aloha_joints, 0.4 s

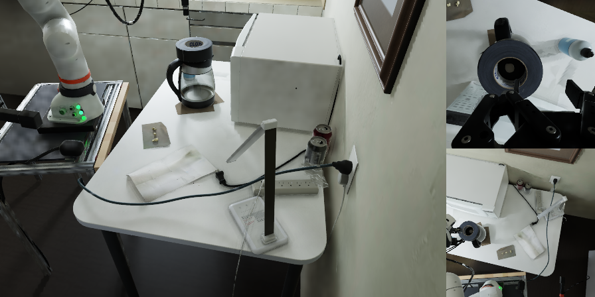R joints 18 -15 4 -124 0 110 20, 443 177 387, 0 1 -100, -1 100 1, 68. Camera 497 -1176 795, 5 76 -64, 100 -7 0
[0.320, -0.262, 0.067, -2.166, -0.001, 1.915, 0.358, 0.77]

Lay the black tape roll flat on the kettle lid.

[0.320, -0.273, 0.065, -2.160, 0.012, 1.895, 0.345, 0.77]
